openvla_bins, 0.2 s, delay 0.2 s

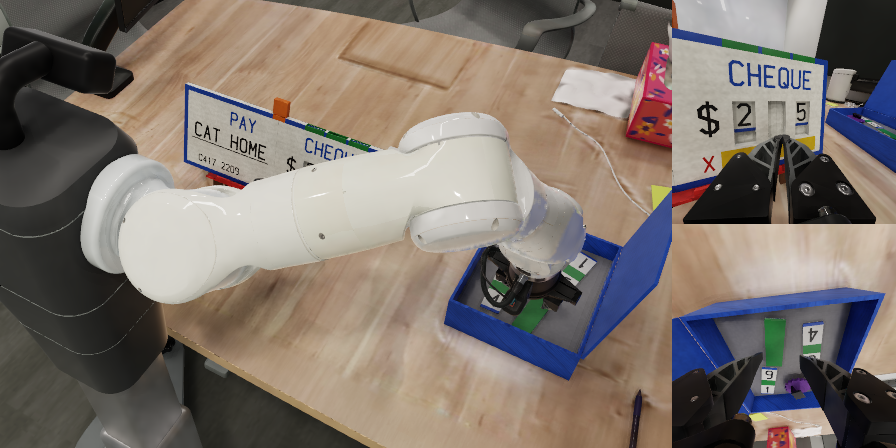R 321 112 1120, 20 44 88, -79 -46 41, 47. L -37 -42 1243, 76 -33 56, 65 49 -59, 0. Camera 1009, 0 -67 -74

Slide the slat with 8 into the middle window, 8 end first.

127 129 128 128 128 128 148 128 128 128 128 128 128 0
